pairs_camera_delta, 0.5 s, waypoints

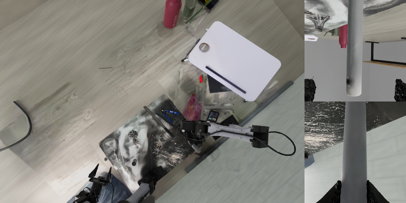R 259 272 927, 0 76 65, 100 4 -4, 25. L -294 404 895, 22 -83 51, -97 -24 3, 78. Camera 1330, 0 -7 -100

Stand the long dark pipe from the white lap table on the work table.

R: position x=+1 y=+1 z=+5 rotation rx=-0.5 ry=+0.1 rz=+0.0 grip=+39 | L: position x=+0 y=+1 z=+1 rotation rx=+0.1 ry=+0.1 rz=-0.3
